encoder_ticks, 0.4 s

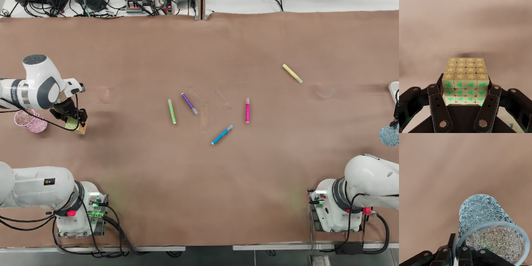R joints -23 -27 -18 -154 -5 112 5, 238 -713 205, -20 21 -96, -61 -79 -4, 6. L joints 4 -5 2 -158 8 142 4, 313 578 70, -26 5 -96, -9 -100 -3, 60. Camera -95 25 1038, 35 0 -94, -1 -100 -1
1791,1742,1845,300,1990,3320,2101,6,2089,1995,2072,247,2144,3665,2099,60

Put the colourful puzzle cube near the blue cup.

1801,1712,1903,400,2005,3202,2167,0,2044,2013,2031,291,2067,3636,2036,50
